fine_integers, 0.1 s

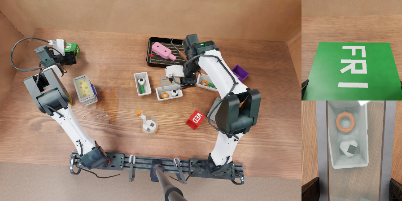R 371 -93 137, 2 20 -98, 98 17 5, 70. L 557 518 57, 88 -1 -48, -1 -100 0, 81. Camera -19 39 858, 37 1 -93, 6 -100 1
37132,-9254,13714,-19356,-23136,-2460,6963,55741,51820,5724,26952,-164,16054,8077

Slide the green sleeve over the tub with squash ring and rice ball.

36925,-9257,12514,-18504,-23535,-2498,2854,55741,51820,5724,26972,-148,16053,3986
